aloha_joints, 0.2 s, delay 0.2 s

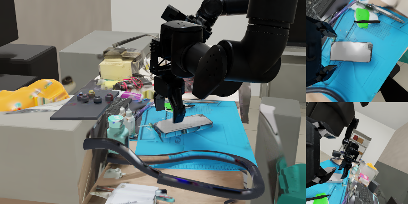R joints 23 -37 -8 -107 -43 53 83, 232 -204 224, 0 100 0, 50 0 -86, 93. L joints -7 13 -56 -97 -78 6 -90, 259 -10 41, 0 0 -100, -65 76 0, 92. Camera 56 1077 524, 21 -91 -37, -98 -22 0
[-0.117, 0.229, -0.973, -1.692, -1.368, 0.111, -1.562, 0.86, 0.406, -0.638, -0.139, -1.860, -0.749, 0.921, 1.452, 0.88]

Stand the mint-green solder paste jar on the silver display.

[0.004, 0.259, -0.884, -1.876, -1.377, 0.489, -1.582, 0.86, 0.406, -0.638, -0.139, -1.860, -0.749, 0.921, 1.452, 0.89]
